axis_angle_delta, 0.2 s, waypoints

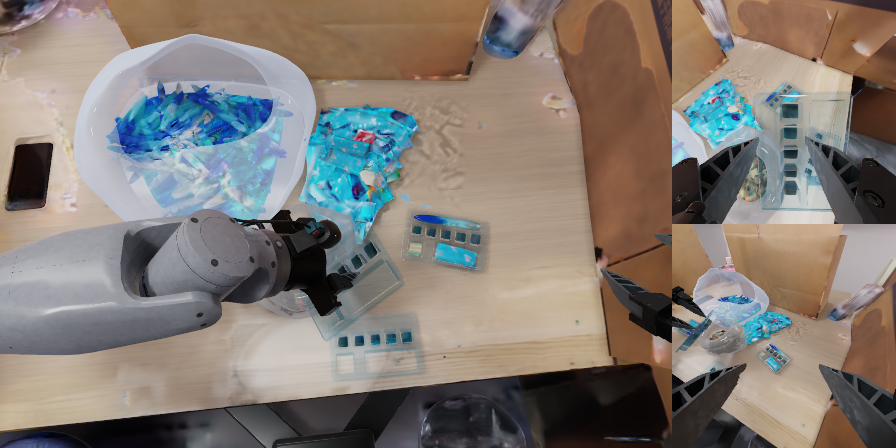R 251 -394 330, 74 31 -59, 40 -92 2, 82. L 321 -62 220, 27 -60 -75, -92 -39 -2, 54. Camera 94 -31 848, 41 -4 -91, -10 -99 0

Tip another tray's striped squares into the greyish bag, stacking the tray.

left position: -1.6 -2.4 -0.8; rotation: 0.76 0.20 -0.62 8.9; gripper: 4.9
